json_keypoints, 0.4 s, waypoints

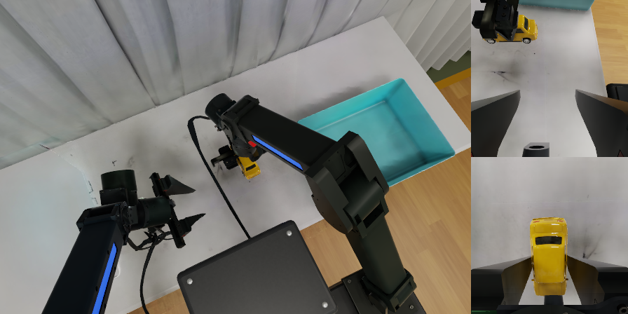R 397 -113 74, -6 -3 -100, -3 100 -3, 44. L 325 42 146, -5 -74 -67, -99 -2 10, 59. Camera 186 7 844, 28 -12 -95, -40 -92 0
{"right": {"points": [404.4, -109.2, 194.1, 397.7, -145.1, 75.4, 395.8, -81.4, 73.4]}, "left": {"points": [330.9, 130.9, 226.3, 285.4, 41.2, 149.7, 364.4, 42.9, 141.9]}}

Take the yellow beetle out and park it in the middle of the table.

{"right": {"points": [421.7, -62.7, 167.4, 419.5, -73.1, 47.5, 419.2, -53.1, 47.4]}, "left": {"points": [332.2, 129.9, 227.3, 285.3, 41.2, 150.3, 364.9, 42.8, 141.6]}}
